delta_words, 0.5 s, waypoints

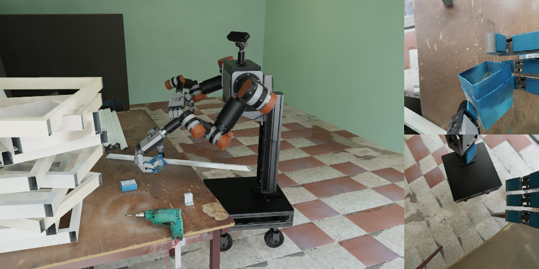R -99 719 2303, 31 87 39, 62 -50 61, 79, tips -101 -51 144, -124 -147 145, -98 -166 142, -69 -180 139. L -233 752 1664, 46 88 10, -61 40 -69, 43, tips -101 56 141, -116 142 143, -81 145 139, -29 112 98. Base. Head 35 36. Camera 856, 0 34 94, 100 0 0

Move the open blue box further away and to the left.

R right 0 open 1t500499500i500501500m500501500r500501500 L left 1 down 4 away 4 tipaway 17 cw 1 tipleft 9 close 7t500500500i500500500m500501500r500500500 B500500500
